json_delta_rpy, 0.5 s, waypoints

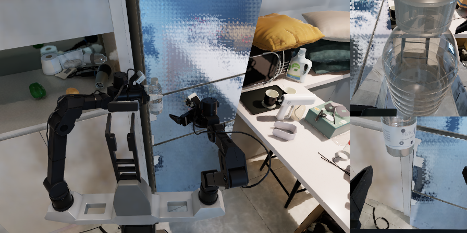R 226 -207 397, 74 64 -22, 66 -75 1, 101. L 311 -108 434, 32 -93 -18, -94 -33 1, 62. Camera -597 -147 1118, 73 -3 -68, -5 -100 0

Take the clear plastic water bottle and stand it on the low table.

{"right": {"position": {"x": 12.9, "y": 10.4, "z": 4.1}, "rotation": {"roll": 0.1, "pitch": 0.5, "yaw": 3.0}}, "left": {"position": {"x": -2.6, "y": -27.3, "z": 4.9}, "rotation": {"roll": -0.6, "pitch": -0.5, "yaw": -3.8}, "grip": 0.20}}
